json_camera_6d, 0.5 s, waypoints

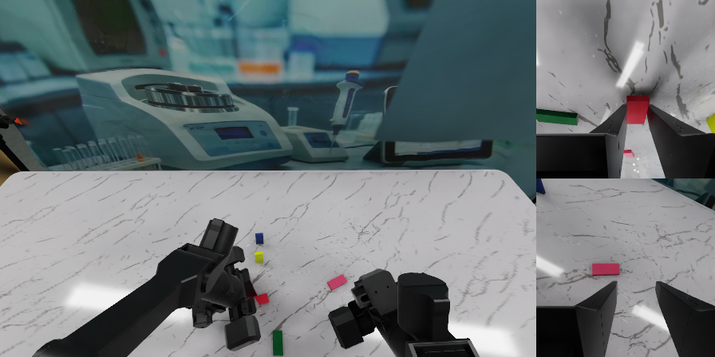R 198 221 526, -3 -9 100, 92 -39 -1, 36. L -31 264 578, 46 53 71, -24 -70 67, 17. Camera 619, -1 -69 -72
{"right": {"position": [0.198, 0.221, 0.526], "rotation": [-0.393, -0.914, -0.097, 0.919, -0.394, -0.005], "gripper": 0.036}, "left": {"position": [-0.031, 0.264, 0.578], "rotation": [-0.851, 0.487, 0.194, -0.245, -0.697, 0.674], "gripper": 0.017}}

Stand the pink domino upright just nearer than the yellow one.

{"right": {"position": [0.198, 0.221, 0.526], "rotation": [-0.393, -0.914, -0.096, 0.919, -0.395, -0.004], "gripper": 0.038}, "left": {"position": [-0.031, 0.250, 0.565], "rotation": [-0.850, 0.488, 0.200, -0.245, -0.701, 0.670], "gripper": 0.013}}
